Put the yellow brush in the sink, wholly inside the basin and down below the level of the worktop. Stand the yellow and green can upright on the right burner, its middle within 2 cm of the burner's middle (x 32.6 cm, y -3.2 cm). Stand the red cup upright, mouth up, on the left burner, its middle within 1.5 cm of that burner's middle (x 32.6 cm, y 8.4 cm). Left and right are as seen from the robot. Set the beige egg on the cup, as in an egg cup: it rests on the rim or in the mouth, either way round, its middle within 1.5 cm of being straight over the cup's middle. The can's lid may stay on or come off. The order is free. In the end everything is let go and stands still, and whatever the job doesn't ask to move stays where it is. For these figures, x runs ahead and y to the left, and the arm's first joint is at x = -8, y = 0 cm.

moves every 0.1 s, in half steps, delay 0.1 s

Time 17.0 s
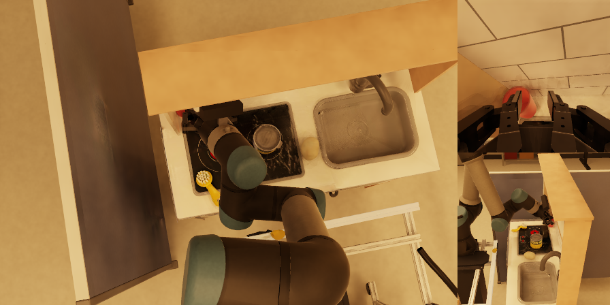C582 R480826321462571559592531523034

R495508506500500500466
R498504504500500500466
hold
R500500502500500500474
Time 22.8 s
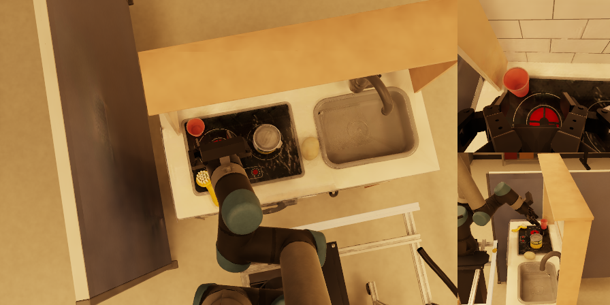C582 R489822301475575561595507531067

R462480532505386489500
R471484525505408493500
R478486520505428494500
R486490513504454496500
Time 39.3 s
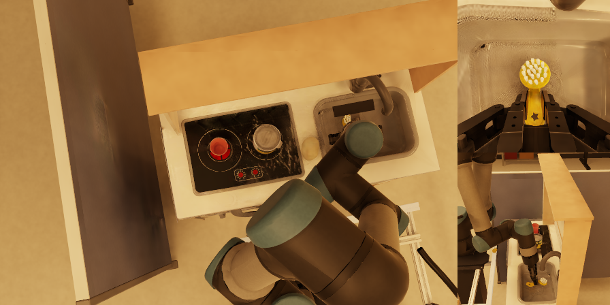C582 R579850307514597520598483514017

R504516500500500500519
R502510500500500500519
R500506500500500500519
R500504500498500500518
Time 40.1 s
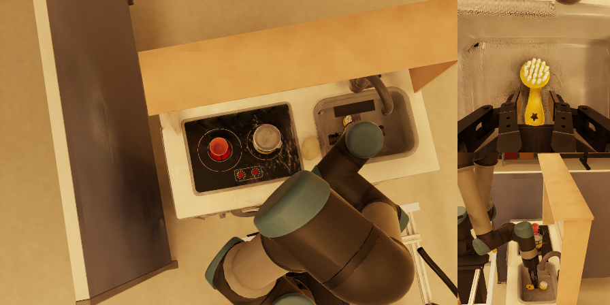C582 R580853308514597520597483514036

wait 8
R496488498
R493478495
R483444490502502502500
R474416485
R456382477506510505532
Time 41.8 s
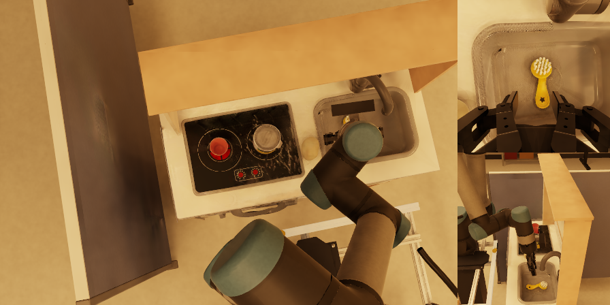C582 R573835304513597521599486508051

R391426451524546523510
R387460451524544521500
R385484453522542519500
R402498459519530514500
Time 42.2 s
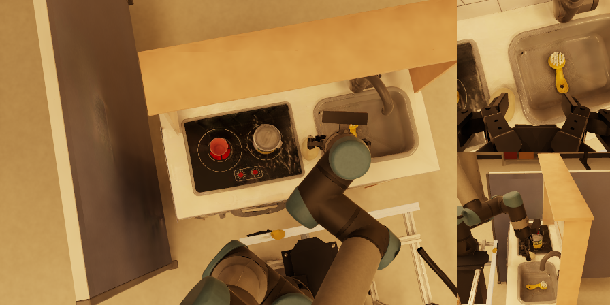C582 R561824299509596528599494489068

R419504467513522510500
R446504478507512505500
R465502486506506503500
R481502492
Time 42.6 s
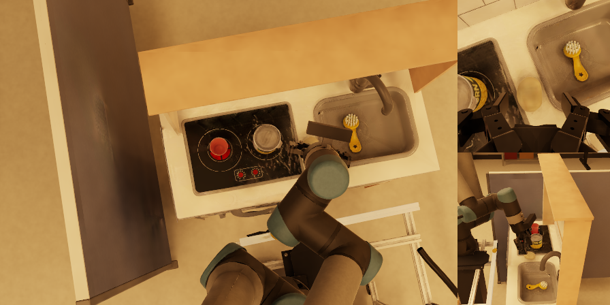C582 R551824294508594533598500478068

R491500495
R494500497
hold
hold
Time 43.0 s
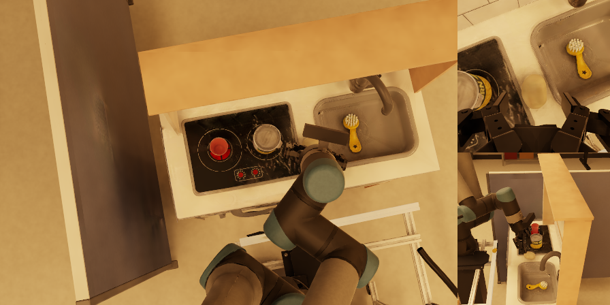C582 R549824294507594534597500478068

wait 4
R502510504498496500500
R503520506498490500500
R503544512498488500500
R504564517500488500500
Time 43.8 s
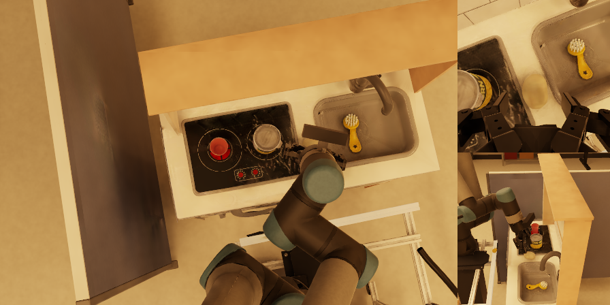C582 R549825294507594534598500479068

R504566515500492500500
R505562513
R503548508
R501536506
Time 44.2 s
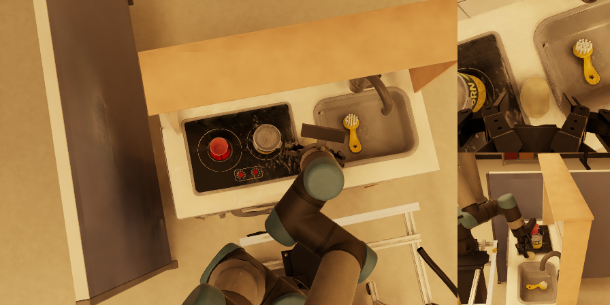C582 R549832296506594534599500483068

R500524504498498500460
R500516502498498500460
R500510500498498500460
R500506500
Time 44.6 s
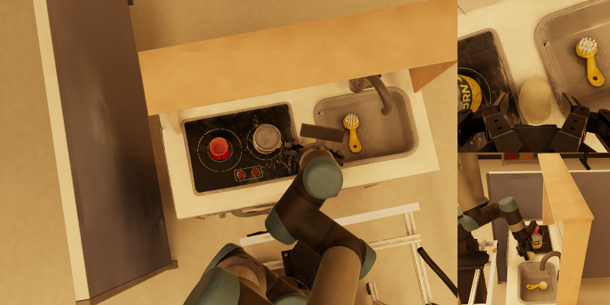C582 R549835297506594534599500483064

R500504500500500500460
R500504500500500500460
R500504498500500500460
R500504498500500500460
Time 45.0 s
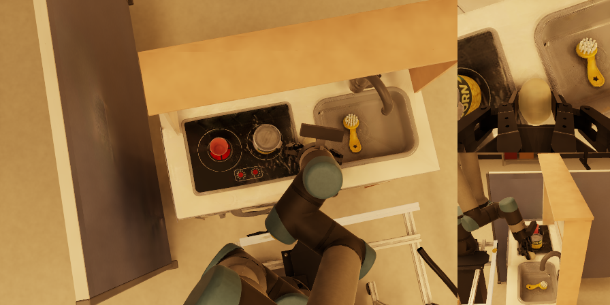C582 R549836297506594534599500484040

R500504498498500502460
hold
R500504498
R500504498
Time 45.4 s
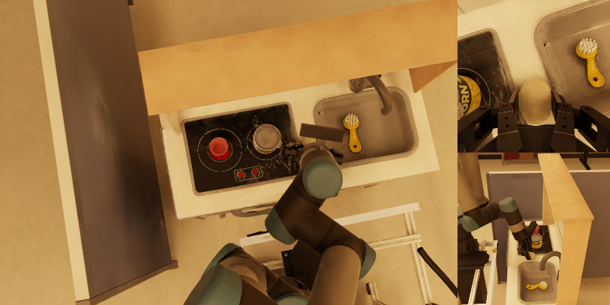C582 R549836297506594534599500484040

R500504498
R500494496
R499482494
R499458492
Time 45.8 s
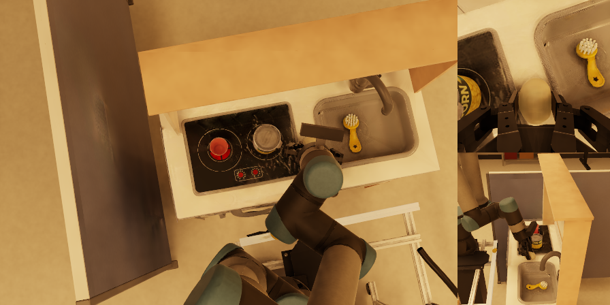C582 R549836297506594534599500484040

R499434492
R501430494
R501434494
R502452496
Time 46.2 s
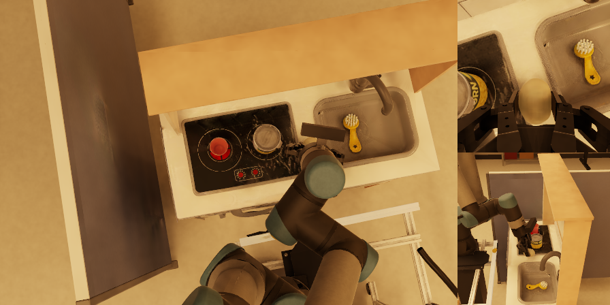C582 R549830296505594533599500484040

R502468498
R504480500
R504488500
R504492502
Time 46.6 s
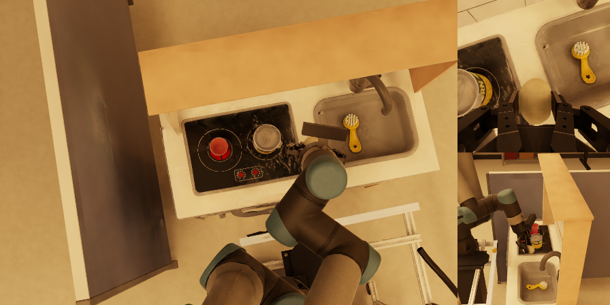C582 R549826295505594533599500484040

R504494502
R504494502
R502496502
hold
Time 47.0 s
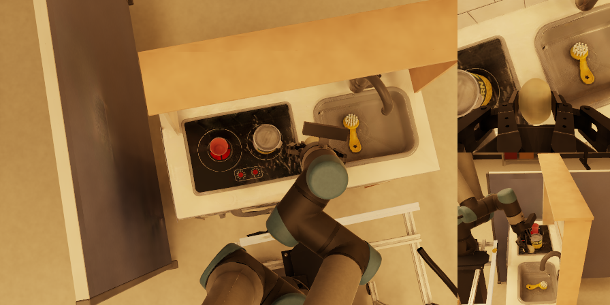C582 R549825295505594533599500484040

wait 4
R494490497
R490478497
R456466497
R424456497
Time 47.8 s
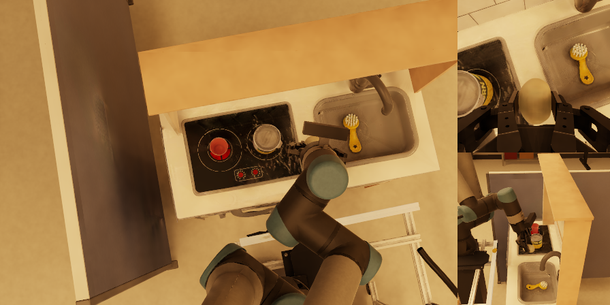C582 R549824295505594534599500484040

R377458500
R339462500
R310474503
R294482503
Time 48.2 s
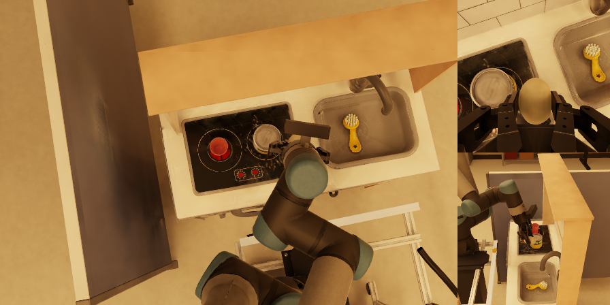C582 R536819296505594534599500484040

R292494504
R294502505
R322512504
R349518503
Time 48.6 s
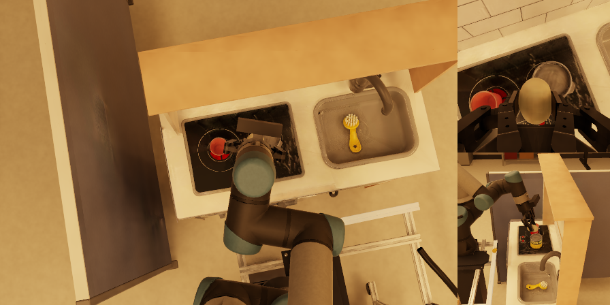C582 R512818296505594533599501484040

R389522503
R421524503
R449522502
R470520503
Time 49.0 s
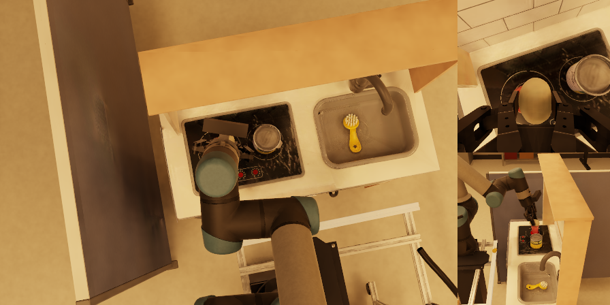C582 R497820297505594534599501484040

R484514502500500498526
R492510501500500498526
R496506502500500498526
R498504500500500500526
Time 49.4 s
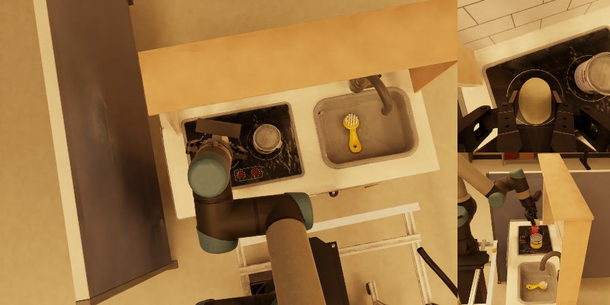C582 R494821297505594534599500484040

R498504500500500500526
R500502500500500500513
hold
hold
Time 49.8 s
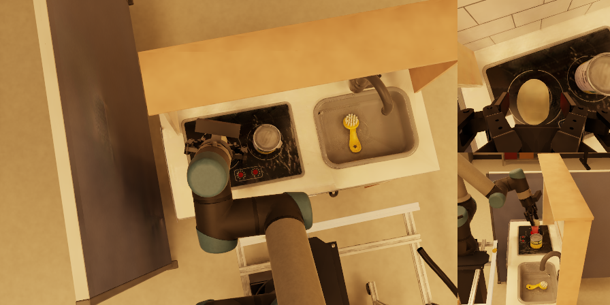C582 R494822297506594534599500484066

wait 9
R500492498
R498482496
R500456486
R499430478
R500410468
R501398460
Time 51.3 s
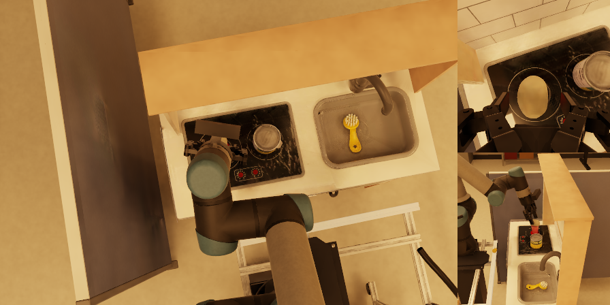C582 R494818295506594533599500484066

R500408462
R500424468
R501448478
R499466488
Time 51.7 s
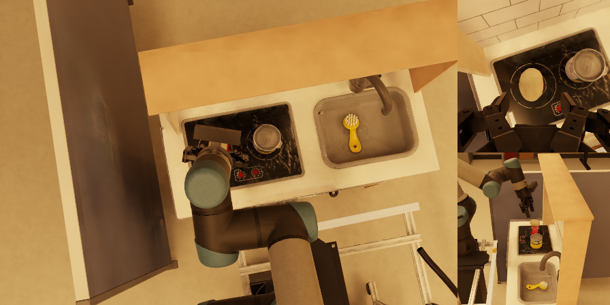C582 R494808291506594533599500484066

R498480496
R500486500
R500490502
R500492502
